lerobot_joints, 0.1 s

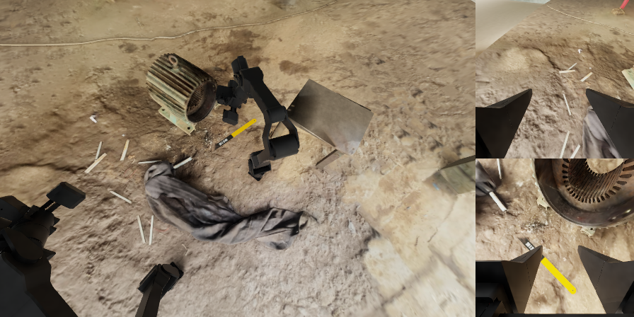R joints -33 76 62 -58 -24 -64, 271 -354 158, 45 20 -87, 55 -83 10, 57. L joints 0 69 74 -45 -1 1, 350 269 293, 77 2 -64, 1 -100 -2, 86. Camera -62 -14 769, 22 -30 -93, -77 -64 3
{"right_j1.pos": -32.8, "right_j2.pos": 76.4, "right_j3.pos": 61.8, "right_j4.pos": -58.1, "right_j5.pos": -24.4, "right_j6.pos": -63.7, "right_grip.pos": 66, "left_j1.pos": 0.3, "left_j2.pos": 69.4, "left_j3.pos": 74.4, "left_j4.pos": -44.8, "left_j5.pos": -0.7, "left_j6.pos": 0.8, "left_grip.pos": 100}

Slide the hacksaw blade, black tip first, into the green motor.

{"right_j1.pos": -39.7, "right_j2.pos": 83.0, "right_j3.pos": 62.4, "right_j4.pos": -61.8, "right_j5.pos": -24.3, "right_j6.pos": -81.5, "right_grip.pos": 57, "left_j1.pos": 0.3, "left_j2.pos": 69.4, "left_j3.pos": 74.4, "left_j4.pos": -44.8, "left_j5.pos": -0.7, "left_j6.pos": 0.8, "left_grip.pos": 100}
